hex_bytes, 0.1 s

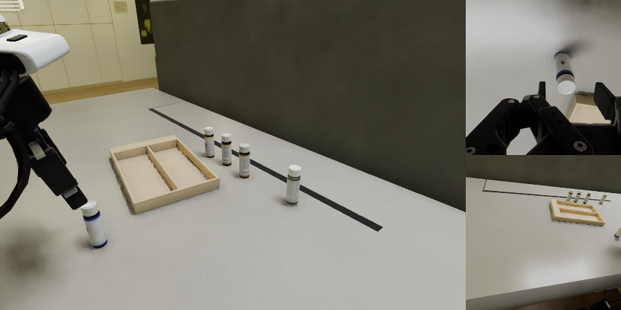R -233 226 342, 20 97 16, -64 0 77, 55. Camera 334, -1 44 90, 100 1 0

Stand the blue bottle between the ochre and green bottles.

8068048688008008005CD
